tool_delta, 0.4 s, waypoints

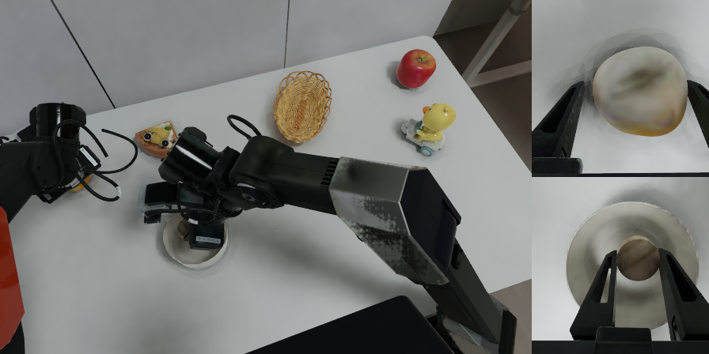R -131 588 204, -53 85 -4, -7 0 100, 30. L -382 639 327, -39 85 37, 70 1 72, 77. Camera 663, 0 89 45, 100 0 0

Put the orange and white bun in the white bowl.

R486496543501500498470 L500501500500500500438
